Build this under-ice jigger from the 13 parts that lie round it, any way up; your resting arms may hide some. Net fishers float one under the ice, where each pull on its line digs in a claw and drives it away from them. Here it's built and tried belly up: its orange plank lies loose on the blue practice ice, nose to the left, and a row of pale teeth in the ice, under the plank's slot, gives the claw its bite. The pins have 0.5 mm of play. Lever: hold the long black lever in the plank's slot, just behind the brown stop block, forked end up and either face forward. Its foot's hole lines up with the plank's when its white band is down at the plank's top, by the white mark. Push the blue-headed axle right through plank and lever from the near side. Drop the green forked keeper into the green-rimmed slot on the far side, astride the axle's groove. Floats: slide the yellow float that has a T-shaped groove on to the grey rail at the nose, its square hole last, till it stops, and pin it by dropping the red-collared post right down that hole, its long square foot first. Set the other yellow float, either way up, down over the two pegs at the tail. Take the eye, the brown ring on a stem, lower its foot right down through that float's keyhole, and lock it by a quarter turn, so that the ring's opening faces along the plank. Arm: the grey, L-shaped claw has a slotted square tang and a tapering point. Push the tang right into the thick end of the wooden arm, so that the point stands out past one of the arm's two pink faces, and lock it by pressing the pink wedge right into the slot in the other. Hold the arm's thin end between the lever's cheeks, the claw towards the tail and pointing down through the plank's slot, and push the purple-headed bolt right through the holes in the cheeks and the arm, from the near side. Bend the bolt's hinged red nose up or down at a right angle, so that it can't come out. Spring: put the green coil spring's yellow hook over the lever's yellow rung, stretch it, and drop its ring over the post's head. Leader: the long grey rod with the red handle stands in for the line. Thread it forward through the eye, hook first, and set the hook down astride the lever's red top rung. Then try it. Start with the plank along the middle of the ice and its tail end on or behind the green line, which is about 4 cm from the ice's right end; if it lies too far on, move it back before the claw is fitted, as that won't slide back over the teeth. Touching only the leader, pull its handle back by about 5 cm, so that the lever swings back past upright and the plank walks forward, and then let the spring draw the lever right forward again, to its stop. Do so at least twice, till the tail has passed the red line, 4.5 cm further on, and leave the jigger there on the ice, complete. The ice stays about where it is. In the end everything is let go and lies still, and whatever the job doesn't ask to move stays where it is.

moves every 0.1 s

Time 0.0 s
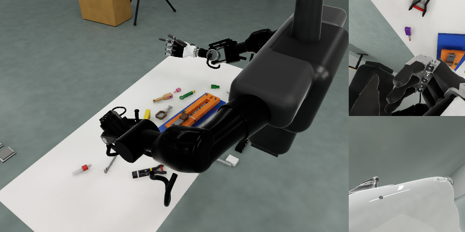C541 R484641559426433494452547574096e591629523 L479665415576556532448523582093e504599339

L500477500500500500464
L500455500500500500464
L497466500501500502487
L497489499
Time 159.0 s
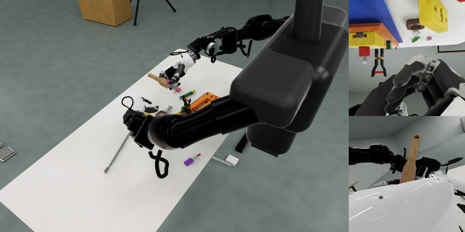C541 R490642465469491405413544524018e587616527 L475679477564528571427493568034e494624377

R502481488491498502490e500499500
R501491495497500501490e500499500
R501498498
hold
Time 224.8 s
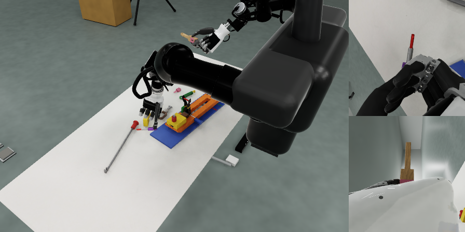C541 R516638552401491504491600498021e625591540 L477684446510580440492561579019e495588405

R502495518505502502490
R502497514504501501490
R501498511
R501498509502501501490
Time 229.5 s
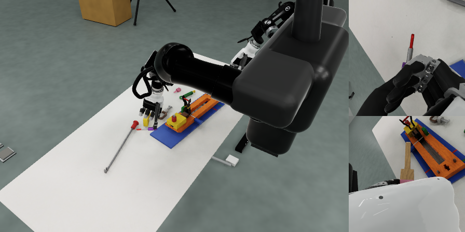C541 R564668517451555433462556574021e641579534 L477684446510580440492561579019e495588405

R502494494509485503490
R500494501510485502490
R499494507512486502490
R496494509513487503490
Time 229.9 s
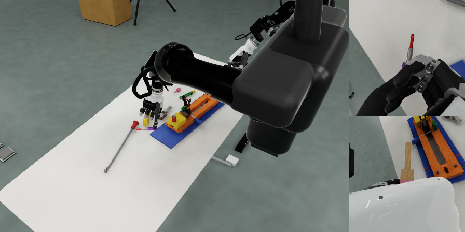C541 R564667518464565434445543572021e642578534 L477684446510580440492561579019e495588405

R494494507512486503490
R488496499510485504490
R481497492508485506490
R475499483506485508490
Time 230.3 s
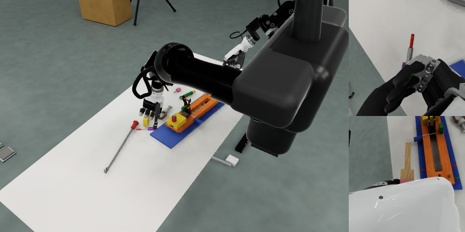C541 R559666516473573437428528563021e639578535 L477684446510580440492561579019e495588405

R472501478505485509490
R482502483502490506490
R483502482501493506490
R478502479502493509490
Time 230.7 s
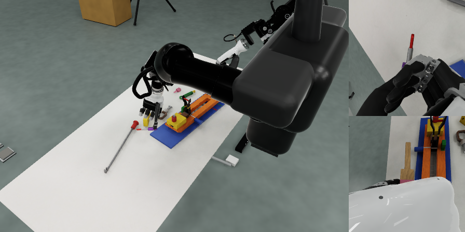C541 R550666510474573437417517554021e630580538 L477684446510580440492561579019e495588405

R477502473501491509490
R477500471501493509490
R476498471502495510490
R477498469501495510490
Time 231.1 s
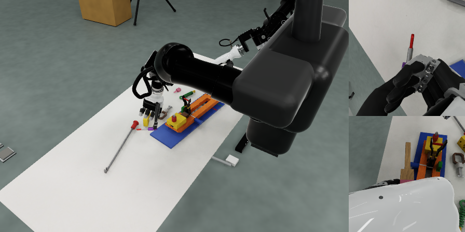C541 R541666499469571437411503546021e620585540 L477684446510580440492561579019e495588405

R487499480500497506490
R488510497500502503490
R481520511501506503490
R480523512501507502490
